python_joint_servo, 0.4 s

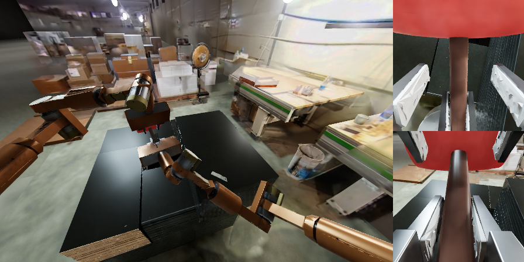R joints 153 -114 -124 -80 -20 65 39, 586 198 470, 85 47 -23, 48 -88 1, 17. L joints -7 70 -21 -101 -70 113 -117, 613 211 510, 40 21 -89, 49 -87 1, 50. Base. Camera 116 0 883, 79 0 -61, 0 -100 0
right.servo_j([2.675, -1.991, -2.171, -1.394, -0.340, 1.129, 0.681])
right.gripper.move(0.017)
left.servo_j([-0.125, 1.223, -0.372, -1.755, -1.223, 1.978, -2.050])
left.gripper.move(0.050)
base.move(0.000, 0.000, 0.000)

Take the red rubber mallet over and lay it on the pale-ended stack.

right.gripper.move(0.000)
left.servo_j([-0.110, 1.219, -0.362, -1.750, -1.205, 1.961, -2.041])
base.move(0.000, 0.000, -0.001)
